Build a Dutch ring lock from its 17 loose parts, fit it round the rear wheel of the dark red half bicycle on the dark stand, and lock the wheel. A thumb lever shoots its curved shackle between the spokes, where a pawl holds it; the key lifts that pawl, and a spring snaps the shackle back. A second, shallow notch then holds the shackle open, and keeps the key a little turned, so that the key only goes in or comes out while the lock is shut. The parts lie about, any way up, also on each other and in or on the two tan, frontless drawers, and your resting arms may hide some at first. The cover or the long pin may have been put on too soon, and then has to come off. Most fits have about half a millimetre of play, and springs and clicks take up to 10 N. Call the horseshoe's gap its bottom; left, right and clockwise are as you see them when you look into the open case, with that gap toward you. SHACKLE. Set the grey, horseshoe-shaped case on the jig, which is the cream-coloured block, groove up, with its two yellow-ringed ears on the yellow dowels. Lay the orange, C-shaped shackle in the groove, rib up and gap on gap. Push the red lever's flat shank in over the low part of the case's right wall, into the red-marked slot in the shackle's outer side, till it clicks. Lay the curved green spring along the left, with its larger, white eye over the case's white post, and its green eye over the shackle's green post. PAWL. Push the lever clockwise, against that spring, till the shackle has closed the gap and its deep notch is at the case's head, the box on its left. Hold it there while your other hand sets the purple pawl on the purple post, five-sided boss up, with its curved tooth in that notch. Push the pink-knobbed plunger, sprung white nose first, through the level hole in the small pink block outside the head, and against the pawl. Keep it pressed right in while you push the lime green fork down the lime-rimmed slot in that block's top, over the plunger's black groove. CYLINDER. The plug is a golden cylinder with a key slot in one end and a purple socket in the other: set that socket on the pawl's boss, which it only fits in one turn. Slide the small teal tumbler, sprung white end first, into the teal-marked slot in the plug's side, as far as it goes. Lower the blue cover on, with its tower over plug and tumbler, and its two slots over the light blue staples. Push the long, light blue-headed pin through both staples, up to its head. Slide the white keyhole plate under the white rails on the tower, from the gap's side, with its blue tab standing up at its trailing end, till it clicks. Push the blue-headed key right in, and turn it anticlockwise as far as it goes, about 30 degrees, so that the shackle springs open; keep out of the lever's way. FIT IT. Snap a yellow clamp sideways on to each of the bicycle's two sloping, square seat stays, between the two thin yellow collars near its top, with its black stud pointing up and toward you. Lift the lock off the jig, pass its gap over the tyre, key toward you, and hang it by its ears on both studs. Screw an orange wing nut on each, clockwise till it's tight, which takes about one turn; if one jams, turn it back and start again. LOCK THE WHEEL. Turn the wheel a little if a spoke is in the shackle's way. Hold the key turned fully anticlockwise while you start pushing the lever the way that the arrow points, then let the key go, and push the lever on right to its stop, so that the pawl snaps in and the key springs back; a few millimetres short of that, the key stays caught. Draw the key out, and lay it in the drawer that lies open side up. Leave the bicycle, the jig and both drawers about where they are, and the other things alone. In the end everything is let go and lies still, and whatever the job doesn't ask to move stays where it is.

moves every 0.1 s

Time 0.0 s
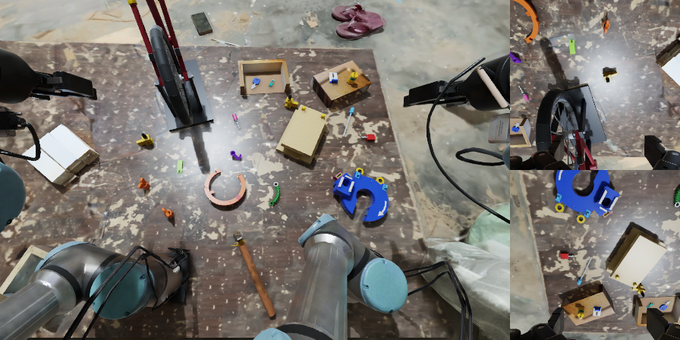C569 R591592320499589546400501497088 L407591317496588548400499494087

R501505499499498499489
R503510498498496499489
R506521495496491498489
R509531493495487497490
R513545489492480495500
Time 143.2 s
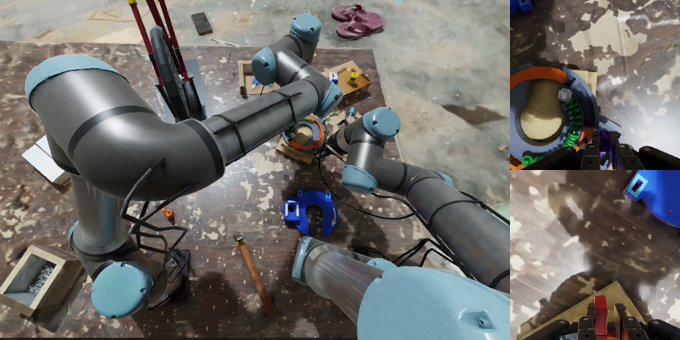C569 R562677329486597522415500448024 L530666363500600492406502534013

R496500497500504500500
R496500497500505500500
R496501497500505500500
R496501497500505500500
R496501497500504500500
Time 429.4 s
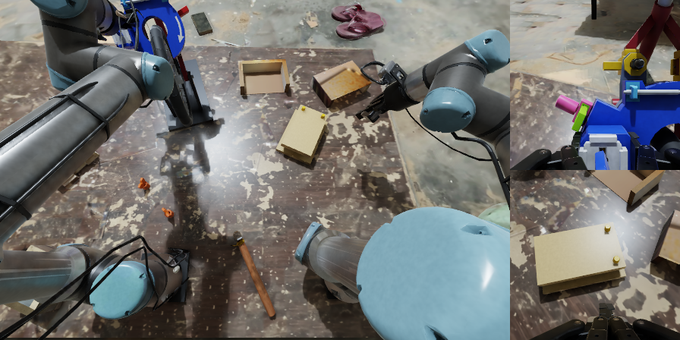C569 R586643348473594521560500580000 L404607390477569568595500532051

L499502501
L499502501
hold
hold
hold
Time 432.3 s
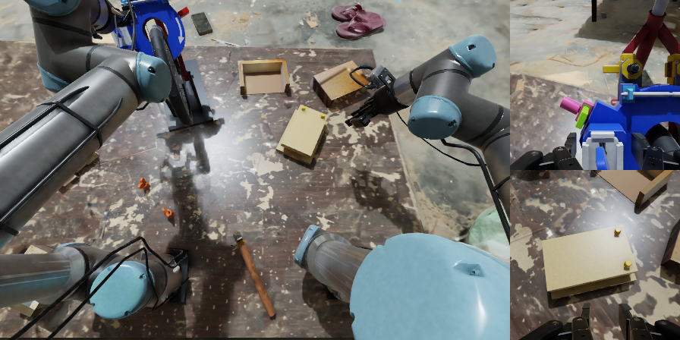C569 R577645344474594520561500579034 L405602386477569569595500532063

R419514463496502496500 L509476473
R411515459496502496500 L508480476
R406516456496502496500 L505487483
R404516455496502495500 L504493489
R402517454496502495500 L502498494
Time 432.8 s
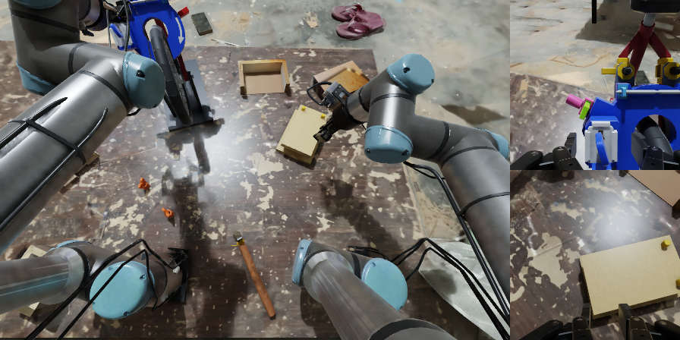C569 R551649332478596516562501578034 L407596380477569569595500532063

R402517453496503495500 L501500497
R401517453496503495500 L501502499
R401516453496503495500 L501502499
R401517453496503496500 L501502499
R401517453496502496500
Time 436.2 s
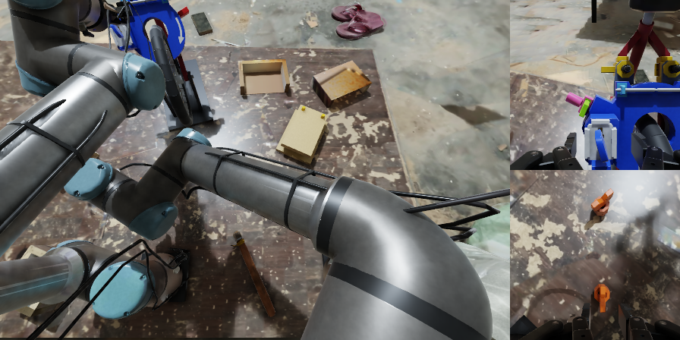C569 R427671272500600500570500572034 L408596379477569569595500532063

R500535500500501500500
R500540500
R501541500
R501536500
R501529500
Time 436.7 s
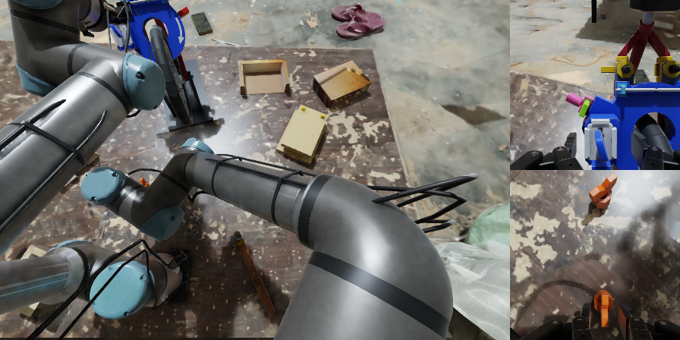C569 R427682272500600500570500571034 L408596379477569569595500532063

R501523500
R501519500
R501513500
R501509500
R500505500
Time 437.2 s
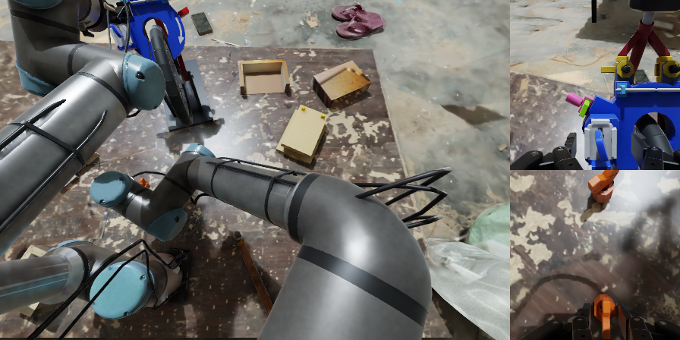C569 R427687272500600500570500571034 L408596379477569569595500532063

R500503500
hold
hold
hold
hold
hold
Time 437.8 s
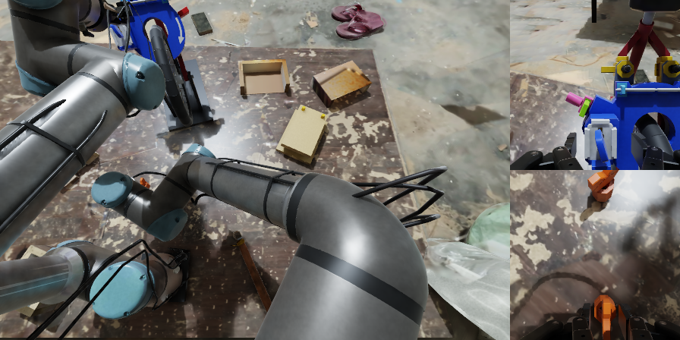C569 R427688272500600500570500571034 L408596379477569569595500532063

R500499500500500500466
R500499500500500500466
R500499500500500500466
hold
R500499500500500500481
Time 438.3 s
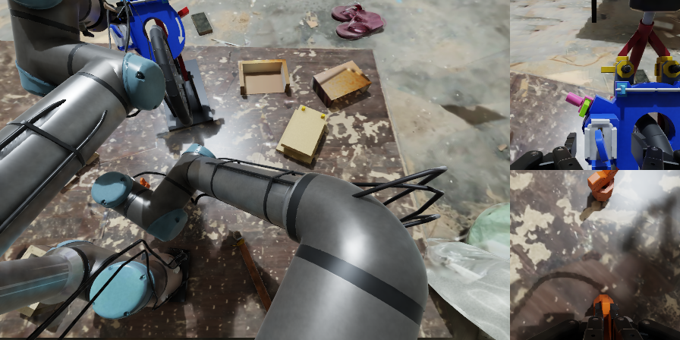C569 R427688272500600500570500571009 L408596379477569569595500532063

R500499500500500500491
R500499500500500500492
R500499500500500500492
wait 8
R500494500 L499500495499501500470
R500487500 L499500489498502500470
R501477501 L497501475494504499470
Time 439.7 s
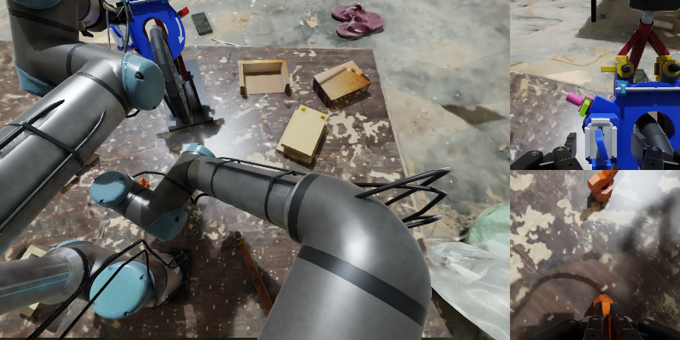C569 R427686272500600500570500571009 L408596378477570568595500531056

R501469501 L496501463490505499490
R505469505500496500492 L494502445484508498484
R509471508499493499492 L492502431480510498500
R517477515499487498492 L490502415476512497500
R523482521499482498492 L489501404473513497500
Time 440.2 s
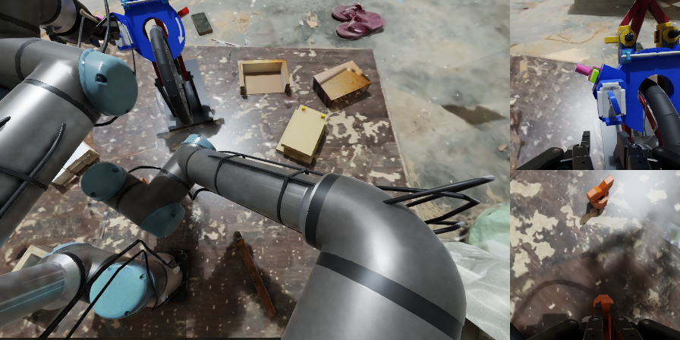C569 R429678274501600500567499574009 L406597362484581557597503523033

R533487530498474497492 L489501398471514497500
R542490537498468496492 L489501395470514497500
R548492543498461495492 L490500402473513497500
R552492547497456495492 L491500410475512497500
R553491551497452495492 L492501425479510497500
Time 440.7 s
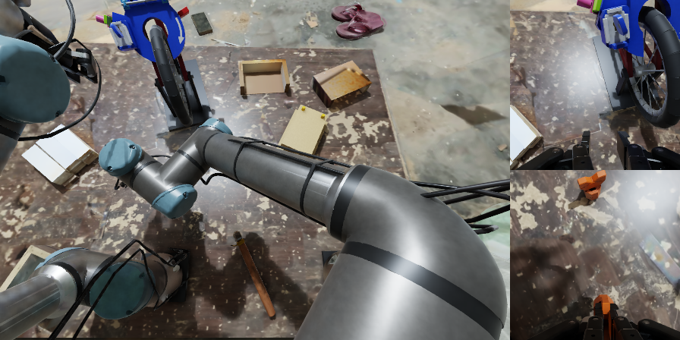C569 R441674286505600499538499593009 L403597332493594533600504508033

R553489553496448496492 L494503438483509498500
R552487555496445496492 L495510450486507498500
R551486556496443496492 L496517458488506498500
R546485555497443497492 L496532463490505499500
R543484554497444497492 L496547466490505499500
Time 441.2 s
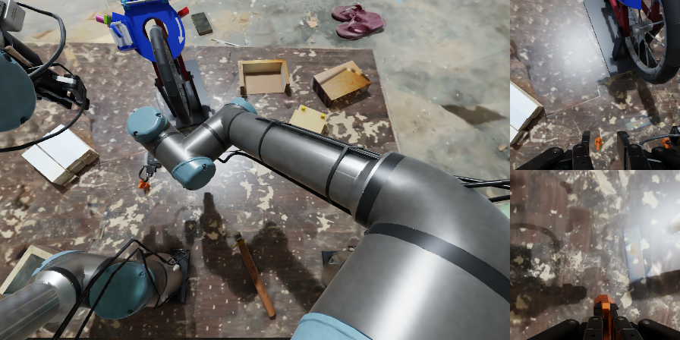C569 R455670302510600500482502598009 L402601317497598519600503500033

R538482553497444497492 L497566469491504499500
R535481554498444497492 L497581471492504499500
R532478555498443497492 L498593473493504499500
R530476557498442497492 L498601474493503499500
R527475557499442497492 L498605475493503499500
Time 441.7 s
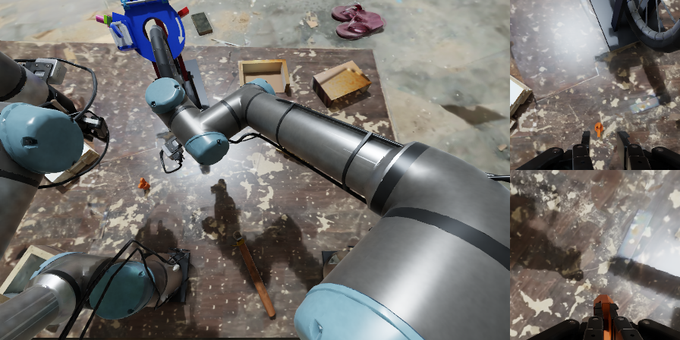C569 R465665319511599504431505572009 L401625309499599511600502496033

R525473557499442496492 L498607475493503499500
R523472557500442496492 L498605476493503499500
R521470557500443495492 L498603476493503499500
R519469558501443494492 L498592478494503499500
R518467559501443494492 L498581480495503499500
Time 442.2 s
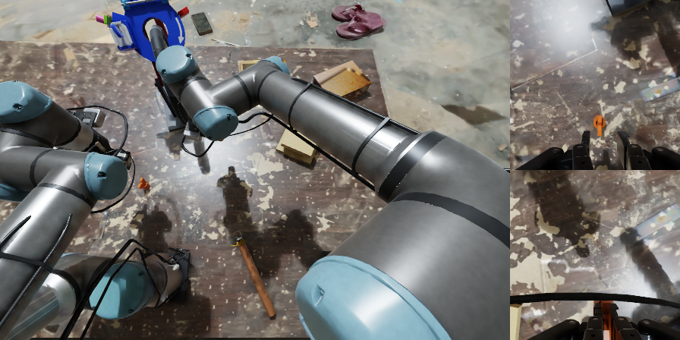C569 R471656336511599511402509520009 L401656302500600504600500493033

R516467559502443493492 L498563484496502500500
R516466559502442492492 L499548488497502500500
R515464558503442491492 L499531492
R514462558503443490492 L500519495
R513460558504443488492 L500510497
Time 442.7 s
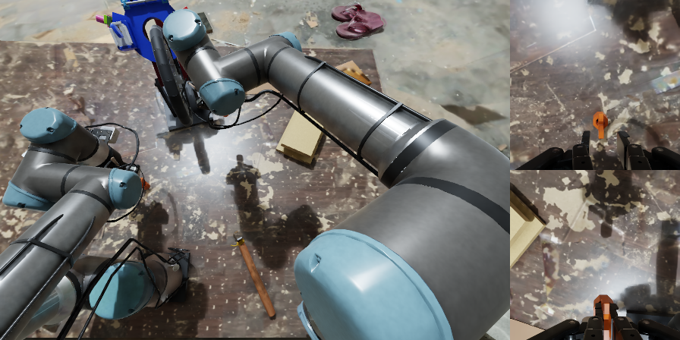C569 R476645354510598520409517462009 L400669299500600501600500491033

R512459558504443487492 L500505498
R511458557504444486492 L500503499
R510457556505444485492
R510456555505444484492
R509455553505445483492
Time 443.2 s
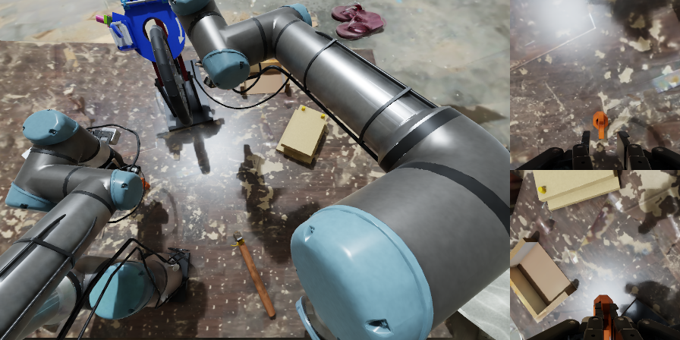C569 R479632371509595530448530420009 L400671299500600500600500490033

R509454552505445482492
R508453551506446481492
R508452549506446480492
R507452547507446478492
R506451545507447477492
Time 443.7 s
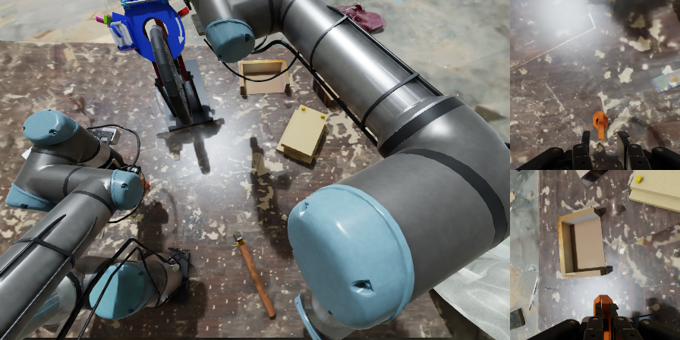C569 R481617385507591541506541409009 L400671299500600500600500490033

R505452543507447476492
R503452541507448475492
R502453539507449474492
R501453537507449473492
R500454535507450472492
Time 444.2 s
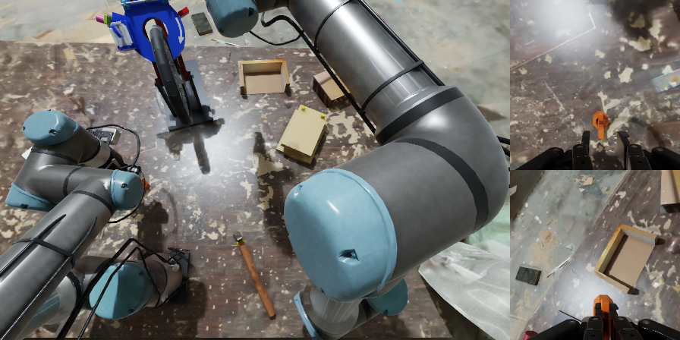C569 R481602398504586551561538431009 L400671298500600500600500490033

R498455532508450471492
R496456530508451470492
R494458527508452469492
R492460525508453469492
R489463522508453468492
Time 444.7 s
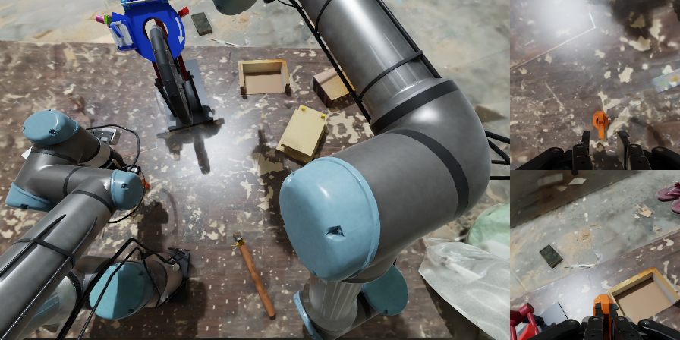C569 R480589406501580560595518474009 L400671298500600500600500490033

R486465520508453467492
R483467517509453466492
R479470515509453466492
R475473512509454466492
R472476510508454466492
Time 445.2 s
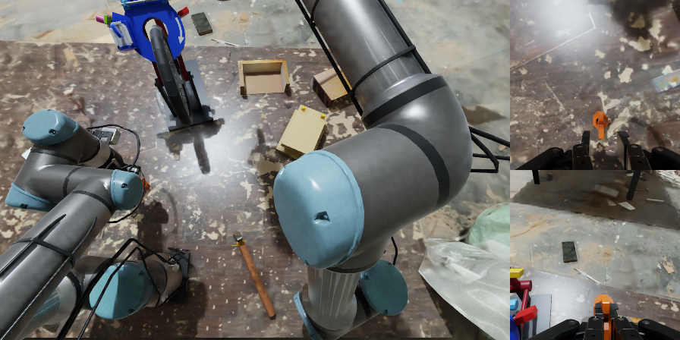C569 R475579411497574567596484522009 L400671299500600500600500490033

R468480507508455466492
R464483504509455465492
R459488500509455465492
R454492498510455464492
R449497494510456465492
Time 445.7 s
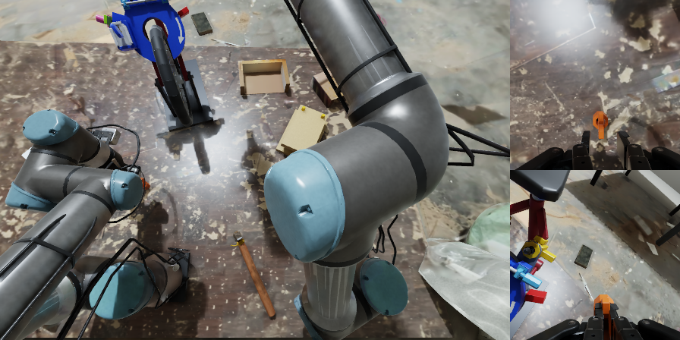C569 R464573412490570571564450558009 L400671299500600500600500490033

R446501492509456465492
R442507488509457466492
R440511486509458467492
R439515484509460469492
R440518482508463471492
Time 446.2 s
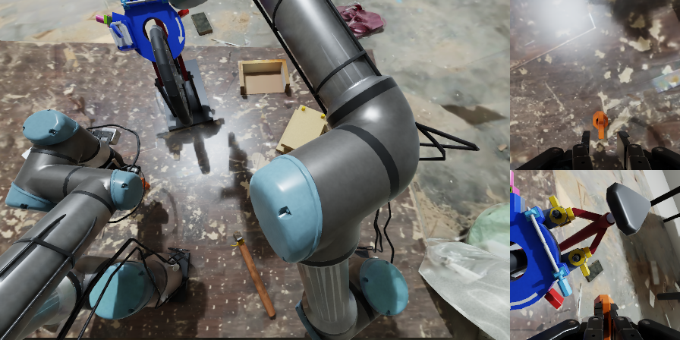C569 R447575408482567572514429570009 L400671299500600500600500490033

R446520486507468476492
R453520489506473480492
R464521497504481485492
R472521504503487490492
R480520509502492494492
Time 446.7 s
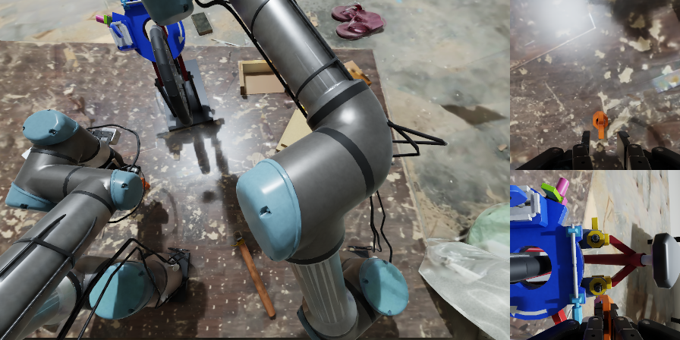C569 R434580405477567571482426565009 L400671299500600500600500490033

R486520513501495496492
R491515511500497498492
R494511508
R497507505
R498505503
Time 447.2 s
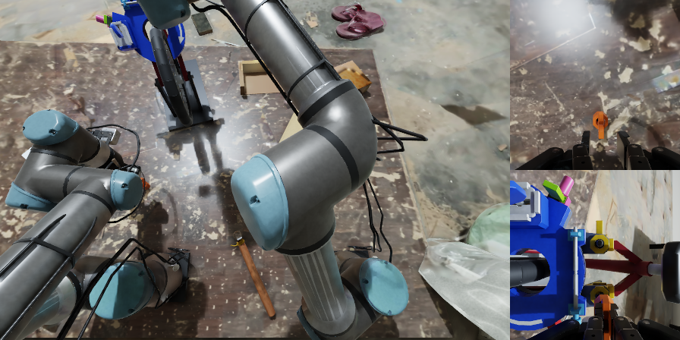C569 R431584408476567570479426564009 L400671299500600500600500490033

R499504502
R499503501
R500502501
hold
hold
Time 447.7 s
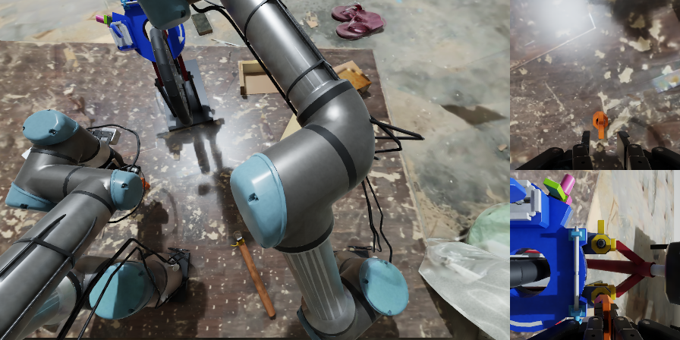C569 R431585408476567570478426564009 L400671299500600500600500490033

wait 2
R500501500
R499502501
R499502502
R498503503
R498504503
R499502503
R499502503
R499502503
